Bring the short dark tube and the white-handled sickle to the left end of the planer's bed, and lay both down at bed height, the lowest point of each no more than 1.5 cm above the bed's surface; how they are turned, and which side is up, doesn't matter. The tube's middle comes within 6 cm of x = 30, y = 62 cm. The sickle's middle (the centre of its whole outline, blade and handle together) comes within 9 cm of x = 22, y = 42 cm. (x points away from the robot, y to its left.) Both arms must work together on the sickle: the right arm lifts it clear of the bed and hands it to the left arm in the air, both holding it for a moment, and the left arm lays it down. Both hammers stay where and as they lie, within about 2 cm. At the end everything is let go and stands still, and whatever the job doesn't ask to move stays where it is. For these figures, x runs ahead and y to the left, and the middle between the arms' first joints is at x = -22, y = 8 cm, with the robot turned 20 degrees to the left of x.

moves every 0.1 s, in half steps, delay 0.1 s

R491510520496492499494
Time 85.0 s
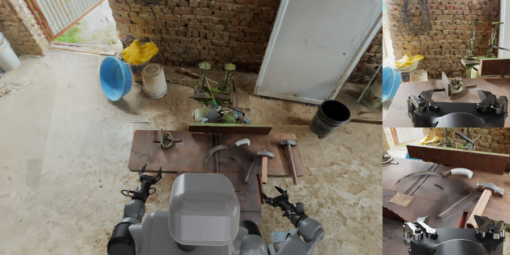C557 R612803346471557576594501535090e577783222 L450802382518527595598499482089e422781224

R484518539491486497494
R470528571487476496484e614470531
R461538591485468494487e646456553
R452550596483460493480
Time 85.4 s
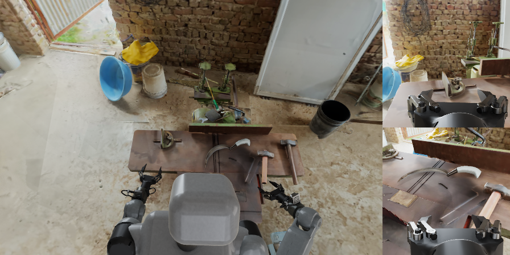C557 R608807356463562569589503545078e589780228 L450802382518527595598499482089e422781224

R453550604485460494486
R454546610491460493480e619458628
R454544610493462493486e603450634
R455548604495464491485
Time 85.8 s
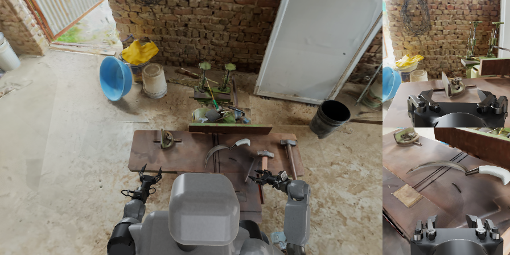C557 R597818376448569551573505568054e612774249 L450802382518527595598499482089e422781224

R454546608498464490491
R454542606501468492495
R455538604503470493500e487504642
R462526583503478495500e474512609
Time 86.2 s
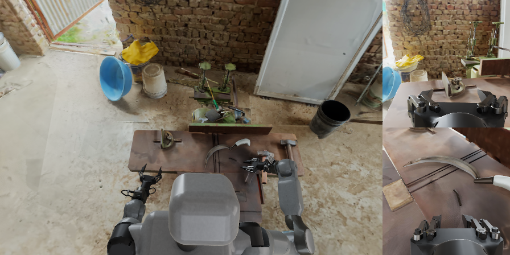C557 R587829395442573536555502584043e620770276 L450802382518527595598499482089e422781224

R469516561504484497500
R481504533502492500500
R492500513
R499498504e492508503
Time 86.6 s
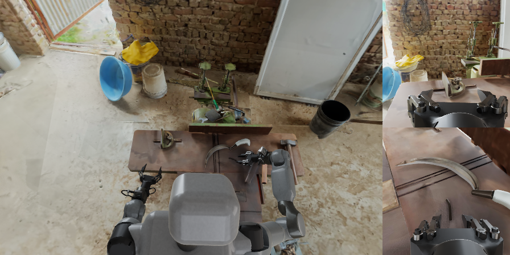C557 R582833405440574531546500589043e616772290 L450802382518527595598499482089e422781224

hold
R496498503
hold
hold
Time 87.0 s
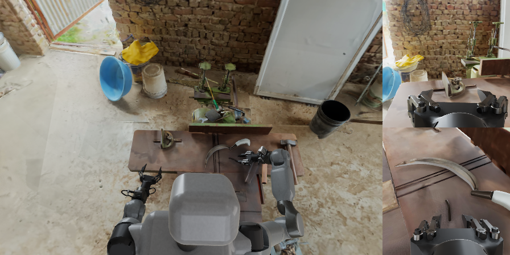C557 R582833405440574531546500589043e615773291 L450802382518527595598499482089e422781224

hold
R496504501
R494506501
R492508503
R494508501e482518501
R494508501e480520501
R488504504
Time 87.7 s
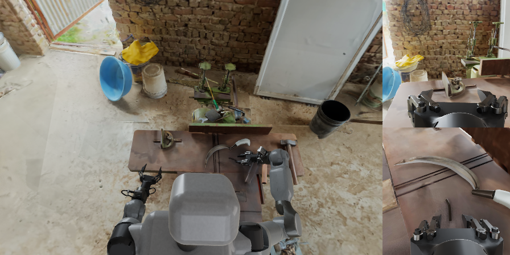C557 R581834405441575531546500589043e613774291 L450802382518527595598499482089e422781224

R488508502
R492508501502500502500
R494508501
R494510501
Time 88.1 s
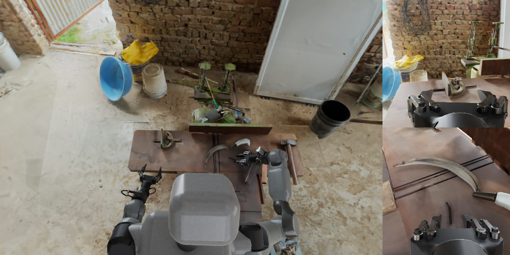C557 R580835406440574531546500589043e611776291 L450802382518527595598499482089e422781224

R492508503
R492508501
R494506503e486512504
R494508503e484512504
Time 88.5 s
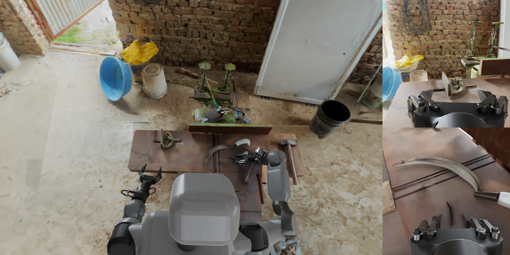C557 R579837406440574531546500589043e610777291 L450802382518527595598499482089e422781224

R490508503
R494508503
R498510502
R498510500
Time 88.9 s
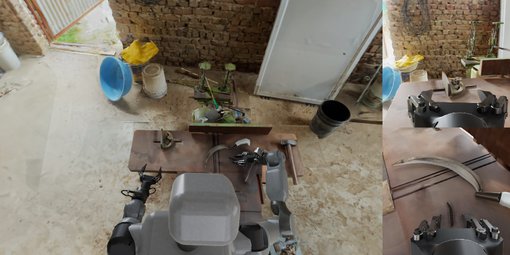C557 R578838407440573532546500589043e608779292 L450802382518527595598499482089e422781224

R500500500
hold
hold
hold
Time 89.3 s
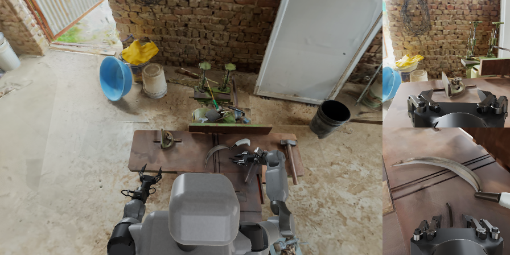C557 R577838407440573532547500589043e608779292 L450802382518527595598499482089e422781224

R500500500500500500460
R500500500500500500460
R500500502500500500469
R500500502500500500489
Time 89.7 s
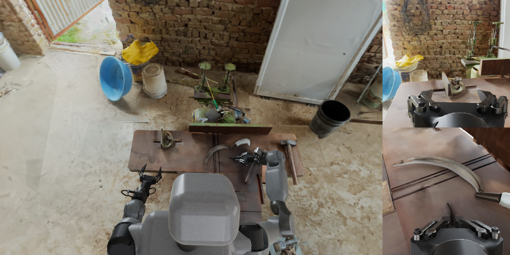C557 R577838407440573532546500589011e608779292 L450802382518527595598499482089e422781224

R500500502502500500493
R500500500502500500493
R500500500500500500493
hold
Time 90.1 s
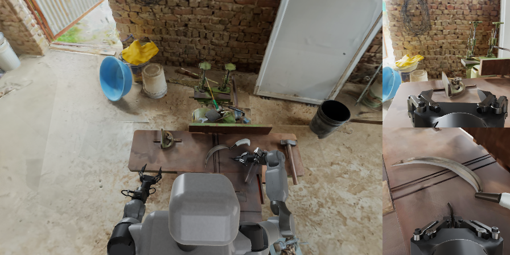C557 R577838407440573532546499589007e608779292 L450802382518527595598499482089e422781224

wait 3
R506486497 L527502504500510502495
R509472495 L554502508501520504495
R507448491504498497493 L591504512501534506485
R502436486507496495493 L618506516501542508487
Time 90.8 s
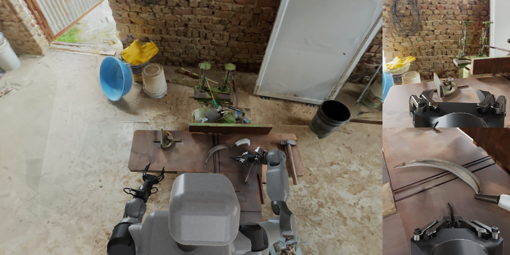C557 R578834406440573532546500589007e609778291 L458802383527527592596501471084e418782228

R472434478515492490493 L630506519502548510479
R447440468520488485493 L637506520500550512486e447528615
R429444462522484483493 L635506520500550516480
R429444462520484483493e524484456 L637504520502552516486
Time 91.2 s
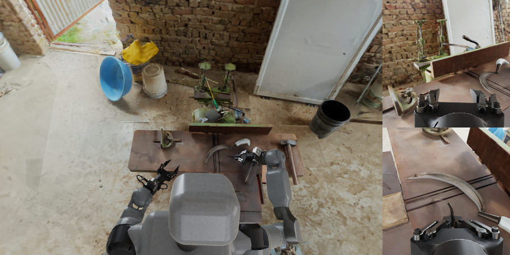C557 R572823403443574535542489590007e612777285 L481803386552529580583506445063e409787244

R436448465518486483493e525482466 L635506520503550518480
R444456466516486483493 L631508522501548520486
R458468476513490490493 L635506520501548522486
R469476482509492493493 L633506522502548524492
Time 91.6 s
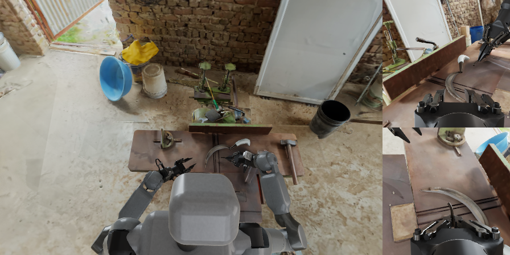C557 R559811396448575540530472591007e616775278 L513804389575538554552517416039e408791278

R486490490505496495493 L631506520502546526495
R493496497 L625508523502542528500
L596506518501530522500
L567506514500520516500
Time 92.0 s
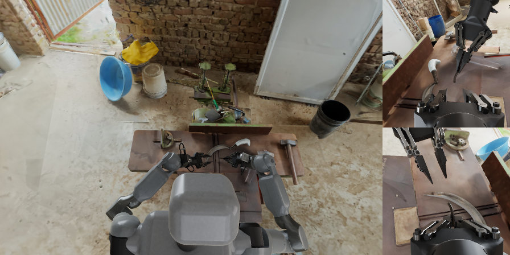C557 R556809395449576541527468591007e616774277 L539805393580552530519524405033e417788310

L529508508499510508500
L509502505
L498504502
hold
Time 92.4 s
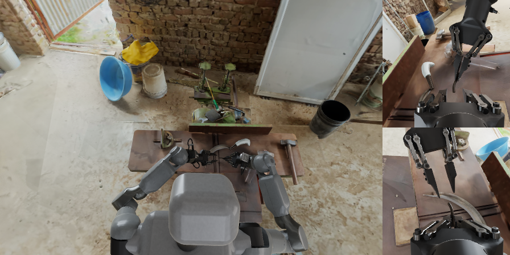C557 R556809395449575542527468591007e616774277 L545806394579556524512525404032e423785319

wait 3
L513514506
L526528512
L530530512
L524524511
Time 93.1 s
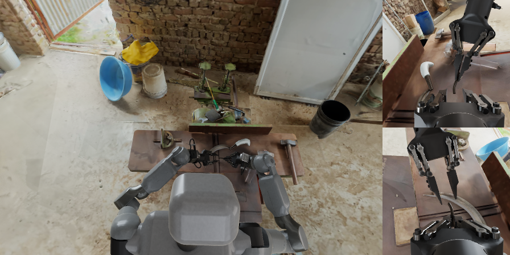C557 R556809395449576542527468591007e616774277 L548809396579556524512525404032e425785320

L513512508500500502468
L505504505500500502468e498490512
L501498504500500502479e493492509
L498500502500500500493
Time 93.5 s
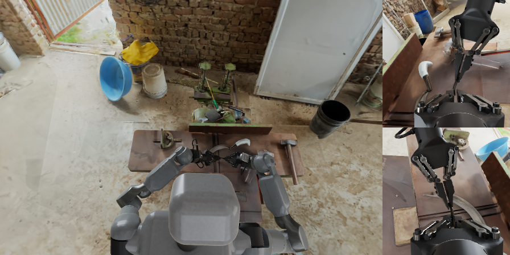C557 R556809395449575542527468591007e616774277 L551811396579557524511525404008e428784321

L498500502500498500493
L498500502500498500493
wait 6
R500500500500500500525
R500500500500500500525
R500500500500500500520
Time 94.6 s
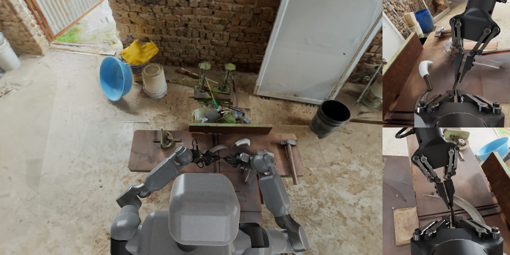C557 R556809395449575542527468591011e616774277 L551811397579557524512525404008e427784321

R502500500500500500506
R516484496502498500509 L478498501498498502493
R531470491504496497509 L452496505496494503493
R553490526514488484512 L415492515493490505493
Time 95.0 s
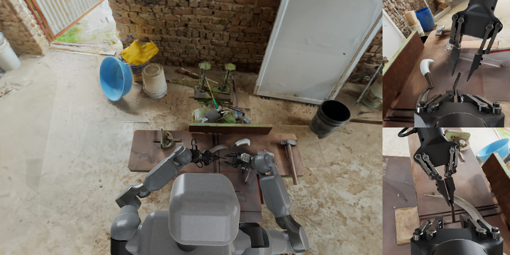C557 R557808394449575541526467591036e617774277 L548811398578558525513524404008e425784321

R564520561522480472508 L393492516491486507493
R575536582521476466510 L379492527491482507493
R578538589521474464507 L378496523491484505493
R583534595519474465510 L375500527491482505493
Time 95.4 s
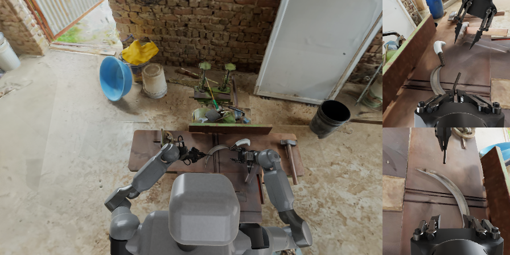C557 R568811403456578544506454588047e620770281 L529811401572563529521519404008e415782318

R583534593515474467507e465518574 L375504529489482508493
R582528589514474470505e453524578 L377506531489482506493
R566524587511476476500 L376506535491482505493
R551516567505484481500 L374514537491480505493
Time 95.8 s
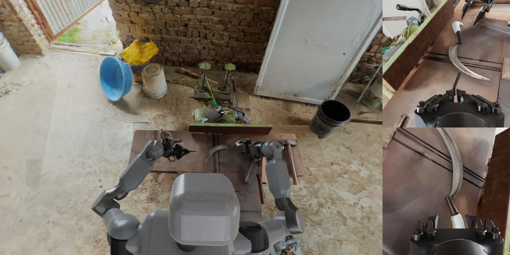C557 R585819420467583546474446580057e615771294 L503811407566568533533513406008e403777314

R538508549504488485500e464508554 L374516537491480505493
R516502528503494493500e458524533 L376520537489480506493
R494498515 L375520541490480503493
R491496505 L377520543490480503493
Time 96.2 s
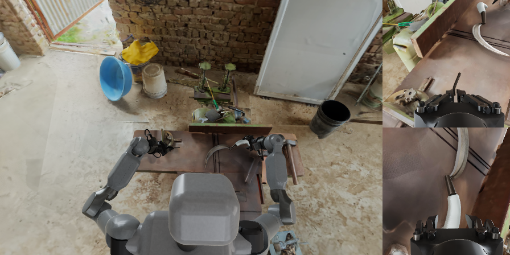C557 R594823430473585545461448576057e609772304 L474815416557573537546508412008e393772311

L375522543490480503493e470470503
Re477516508 L377524545492480503493
Re475518508 L374530548492480503493
R490498503 L380532549492480503493
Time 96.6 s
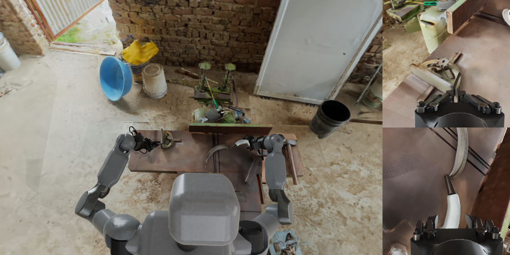C557 R594822430473585545461448576057e607774305 L449820424550577540558504419008e389767311

R494500501 L378530551492480503493
L380534551492480501493
L382540550492480501493
L414552535494486501493
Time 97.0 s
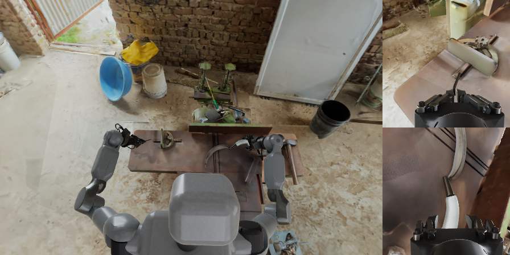C557 R594822430472585545461447576057e606775305 L425826435543580542569502427008e389764315

L445558523496490501493
L477552510
L492536503
L500514502500500500523
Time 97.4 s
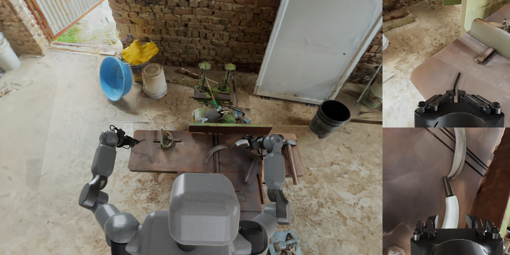C557 R594822430472585545461447575057e606775305 L415836439540581543573500432008e392764320

L500504500500500500523
L500500502500502500518
L500498502500502500505
L502498500
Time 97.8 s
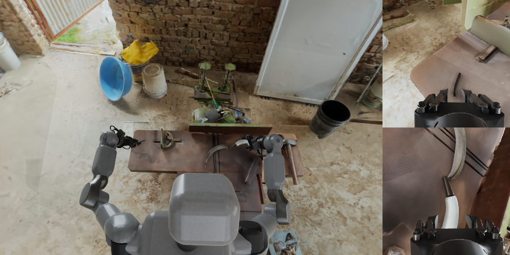C557 R593822430472585545461447575057e606775305 L414838439540581543573500432029e392764320

L504500499
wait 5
R495514505 L498478490
R490526512 L493458479
R480542515 L527438478504506501500
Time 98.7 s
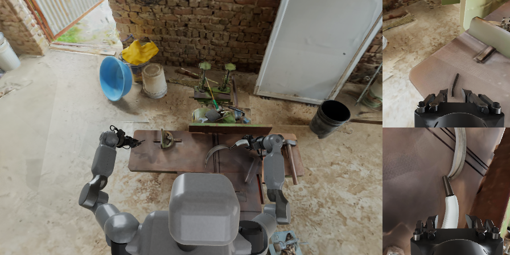C557 R593824431472585545461447575057e605775306 L415835438540581542573500431030e391764319

R477546520 L571432477508514501500
R480536515e463518520 L612432481510518500500
R486526512e463516520 L615440482510518502500
R488508512501500504460 L621446482510520502506
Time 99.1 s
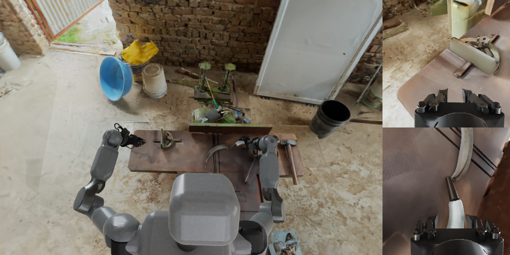C557 R591832433473585545460448575057e601778308 L426824434542580542568503427030e388763314

R493500507500500502460 L624454479510520500506
R501494506500500500460 L626460479512518500506
R501496504500500500460 L624464479512518500500
R501496504500500500460 L628468478512518500500
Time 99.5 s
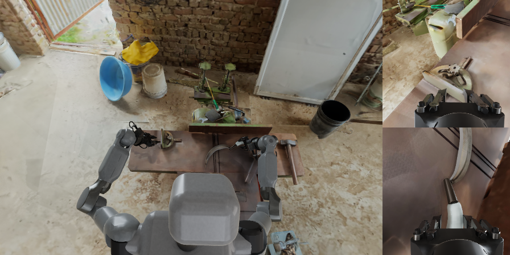C557 R589833434472585544461448576042e598779309 L454813430548577543556510418036e391766315

R500496502500500500460 L627470481512518500500
R496476501e492504501 L629472480512518500500
R494456499e496502501 L627474481512518500500
R467436497511506504490 L626482479514516500506
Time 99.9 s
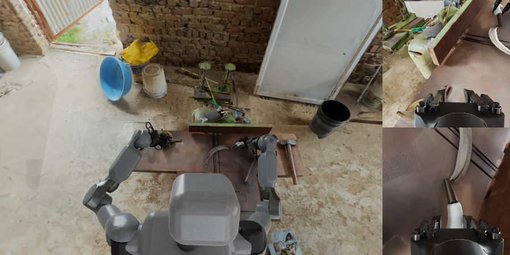C557 R589832433472586543461449576042e597779308 L480808426554572543545518413037e396767320

R452428489517512505490 L626486479514516500506e528494536
R421446470523516507490 L630492474512518498505e541506532
R397462463528522510490 L628492478514516498500
R388476456528522512490 L627500481516516498500
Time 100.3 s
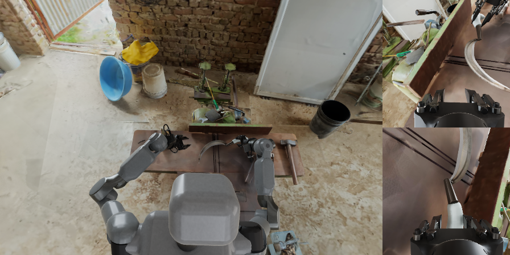C557 R579819431475578557471438573042e594786299 L506805422560568543535526410042e402767327

R392476456526520510490 L628506478516516496500
R418482464520516509490 L618516480514512496500
R434486476515510508490 L612524479512512496500
R468492489507504503490 L585524485508510499500
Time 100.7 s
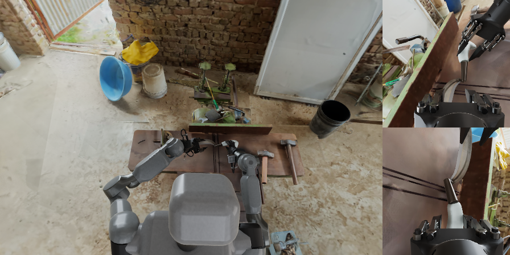C557 R562815424481566573485425564042e583795282 L532806418566561544527536410043e415772330

R483496495 L557520491506506499500
R498494502e488504502 L524510498
R499492504e488504502 L506506499
R499492504 L496504503
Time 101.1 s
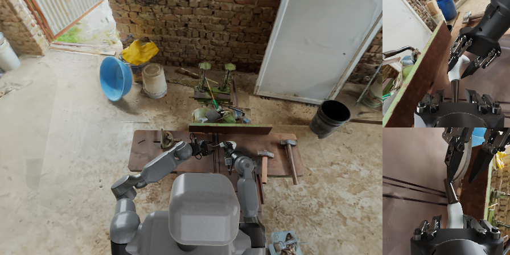C557 R559815422481565573486424564042e580797280 L543809416569559543523539411043e422774332

R499492504 L496502503
R501492504
R501492504
R501492504
R499492504
R499492504
R499494504
R499494504
R499494504
R499494504
R500494502
R500496502
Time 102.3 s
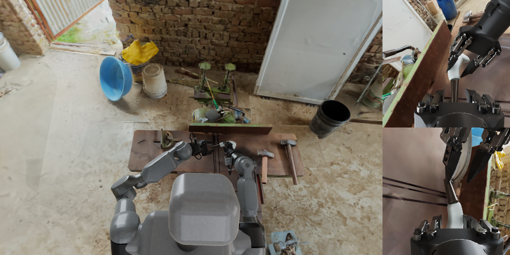C557 R559814423481565574486424563042e579797280 L542809416568559543523539411043e422774332

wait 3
L509510507
L518520513
L527528518
L530532522498500500500
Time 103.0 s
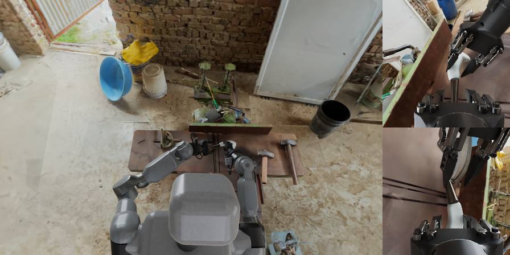C557 R559814423481565574486424563042e579797280 L545812418568558544524539411043e424774332

L523526521
L517518516
L509508509500500500460
L507500503500500500460e500490510
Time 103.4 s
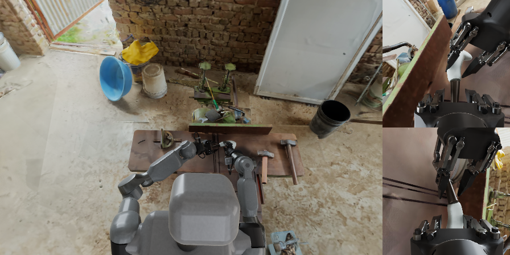C557 R559814423480565574486424563042e579797280 L549816421568559543524538411037e429775334

L504496501500500500469e497490509
L500496500500500502483
L502498500500500500483
L502498500500500500483
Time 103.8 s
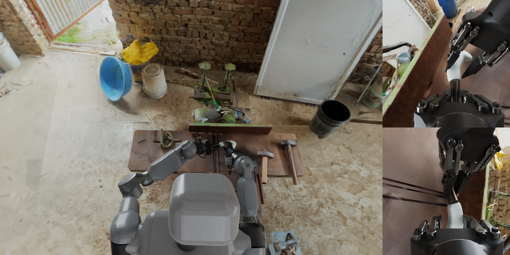C557 R559814423480564574487424563042e579797280 L549816422568559543524538411018e429774335

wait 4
R500500500500500500527
R500500500500500500527
R500500500500500500524
R500502500500500500508 L502496500
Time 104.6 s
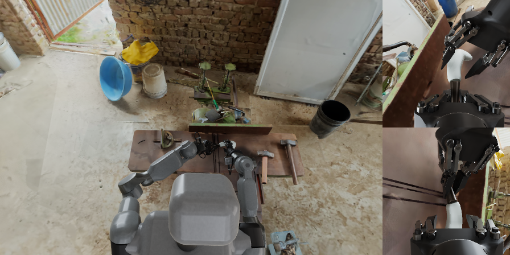C557 R559813423480564574487423563063e579797280 L549817421568560543524538411018e429774335

R505486481 L502496500
R510472462
R529456441
R543450425 Le493488509
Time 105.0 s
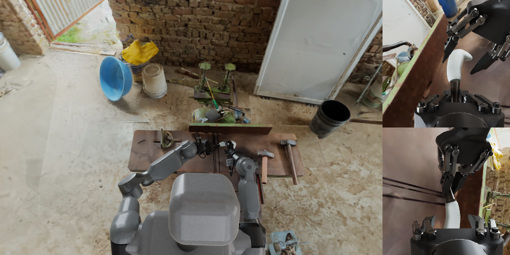C557 R560809418480564574487423563068e581797277 L549817421568560543524538411018e429773335

R547460436 L483500484498502500490e470488503
R541476453 L461504472496504501490
R524492474e533486477 L428510450492508499490
R511500490e530488487 L410514431490510498490
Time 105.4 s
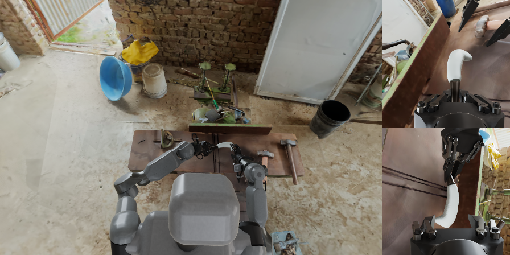C557 R567801408480564574487423562068e585795269 L544817417569560540522536409018e422772334

R503504495 L391514436488510500490
R500504498 L391512438486512498490
R500504498 L383510451488512498490
R500504498 L376516458488512498490
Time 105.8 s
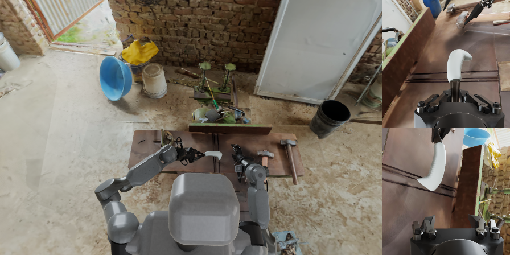C557 R568801407481564574486423563068e589794268 L522820405572563529515527405018e402769325

R500504498e519490495 L372516473486512500490
R500504498e521490495 L370518483486512500490
R501506496 L369516506488510500490
R501506496 L366518521488510502490
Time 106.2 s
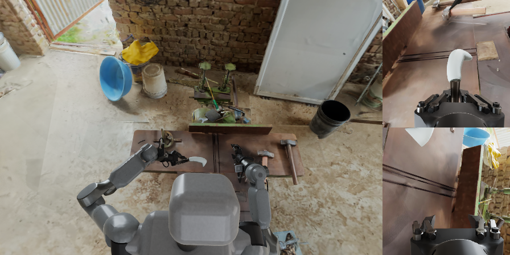C557 R568801407481564574486423563068e591793268 L497823398575564514505517402018e389762318

R500504498 L405536527492506501490
R500504498 L441556525e514516502
R500504498e516492496 L477554506e518524499
R500504498e517490495 L491540497
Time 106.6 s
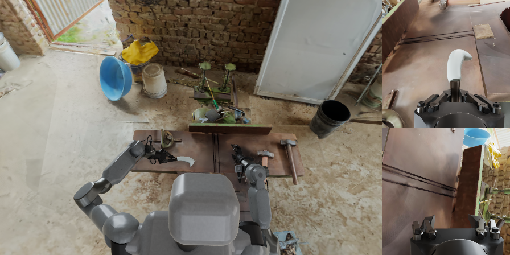C557 R568801407481564574486423563068e591793267 L481829402576565509500513401018e387760317

R501506496 L498516500498500500525
R502504498 L498506500498500500525
R500504498 L498502500500500500521
R500504498 L498502498500500500506
